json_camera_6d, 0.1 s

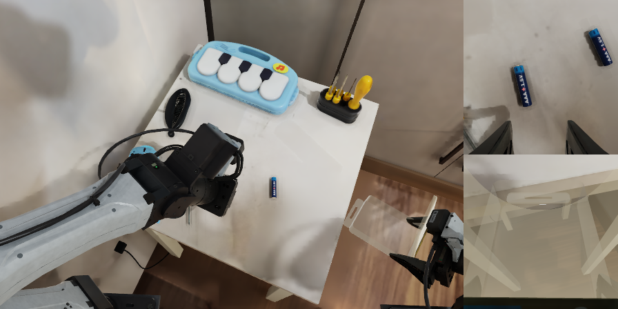R 343 167 683, -69 -17 70, 57 -73 38, 83. L -22 63 664, 31 9 95, 87 37 -32, 38. Camera 709, -2 -43 -90
{"right": {"position": [0.343, 0.167, 0.683], "rotation": [-0.446, -0.666, -0.598, 0.570, -0.726, 0.384], "gripper": 0.083}, "left": {"position": [-0.022, 0.063, 0.664], "rotation": [0.379, -0.925, -0.036, 0.872, 0.370, -0.320], "gripper": 0.038}}

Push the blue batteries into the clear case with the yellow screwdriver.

{"right": {"position": [0.343, 0.175, 0.702], "rotation": [-0.475, -0.637, -0.607, 0.570, -0.748, 0.339], "gripper": 0.076}, "left": {"position": [-0.051, 0.047, 0.678], "rotation": [0.218, -0.973, 0.073, 0.956, 0.198, -0.218], "gripper": 0.038}}
